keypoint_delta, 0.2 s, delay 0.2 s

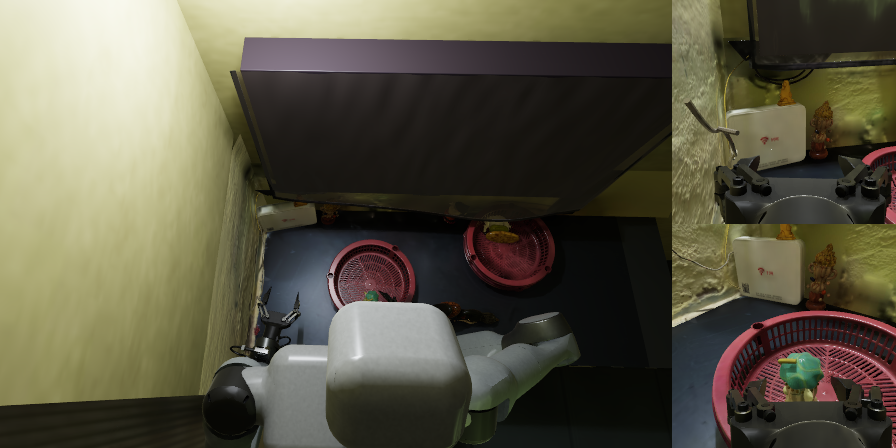R 106 1450 284, -51 50 70, 81 0 59, 75. L -178 1335 286, 19 26 95, 98 1 -19, 89. Camera 1540, -1 93 36, 100 1 0

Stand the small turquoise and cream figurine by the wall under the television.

R498502504496500496503500502
